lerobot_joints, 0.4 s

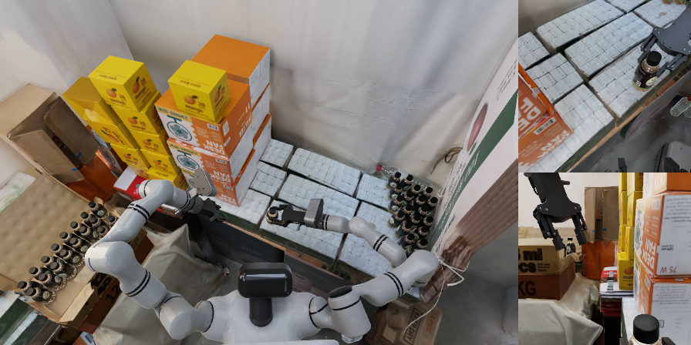R joints 28 56 -124 -105 -34 -28 104, 373 -60 199, 36 86 -37, 92 -39 0, 41. L joints 57 25 24 88 12 62 -127, 345 142 279, 19 -43 -88, -92 -40 0, 46. Camera -141 -12 1303, 54 1 -84, -3 -100 -2
{"right_j1.pos": 28.1, "right_j2.pos": 56.0, "right_j3.pos": -123.9, "right_j4.pos": -104.5, "right_j5.pos": -34.3, "right_j6.pos": -28.1, "right_j7.pos": 104.4, "right_grip.pos": 64, "left_j1.pos": 56.8, "left_j2.pos": 25.5, "left_j3.pos": 23.9, "left_j4.pos": 87.8, "left_j5.pos": 12.1, "left_j6.pos": 62.3, "left_j7.pos": -127.2, "left_grip.pos": 71}

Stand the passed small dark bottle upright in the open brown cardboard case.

{"right_j1.pos": 41.2, "right_j2.pos": 63.0, "right_j3.pos": -127.2, "right_j4.pos": -94.3, "right_j5.pos": -34.4, "right_j6.pos": -39.9, "right_j7.pos": 103.2, "right_grip.pos": 1, "left_j1.pos": 59.8, "left_j2.pos": 34.8, "left_j3.pos": 17.9, "left_j4.pos": 79.4, "left_j5.pos": 8.5, "left_j6.pos": 67.6, "left_j7.pos": -117.5, "left_grip.pos": 72}
